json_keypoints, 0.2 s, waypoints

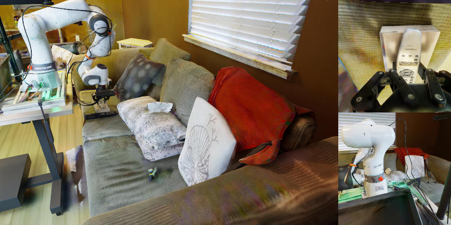R 281 216 -332, -11 34 -93, -99 -8 9, 48. Camera 194 -1394 424, 33 81 -48, 92 -38 0
{"arm": {"points": [294.6, 174.9, -219.7, 315.2, 218.3, -334.8, 247.8, 213.1, -328.8]}}

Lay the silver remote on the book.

{"arm": {"points": [289.9, 177.4, -219.2, 292.8, 221.3, -331.8, 264.6, 218.4, -330.1]}}
